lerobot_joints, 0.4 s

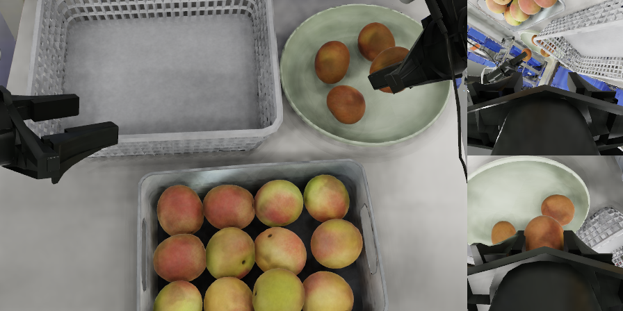R joints 1 113 -90 34 58 -50, 450 -172 98, 27 49 -83, -65 73 22, 41. L joints 7 80 -52 -71 60 75, 325 158 192, 45 -77 -46, 67 63 -40, 65. Camera 3 1 726, 47 2 -88, 1 -100 -2
{"right_j1.pos": 0.8, "right_j2.pos": 112.9, "right_j3.pos": -90.5, "right_j4.pos": 34.5, "right_j5.pos": 58.3, "right_j6.pos": -49.9, "right_grip.pos": 48, "left_j1.pos": 6.9, "left_j2.pos": 79.8, "left_j3.pos": -51.9, "left_j4.pos": -70.6, "left_j5.pos": 59.5, "left_j6.pos": 75.3, "left_grip.pos": 77}

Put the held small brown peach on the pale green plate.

{"right_j1.pos": 0.4, "right_j2.pos": 112.2, "right_j3.pos": -89.6, "right_j4.pos": 31.1, "right_j5.pos": 53.2, "right_j6.pos": -56.0, "right_grip.pos": 43, "left_j1.pos": 12.3, "left_j2.pos": 77.8, "left_j3.pos": -49.6, "left_j4.pos": -69.3, "left_j5.pos": 59.6, "left_j6.pos": 69.5, "left_grip.pos": 78}
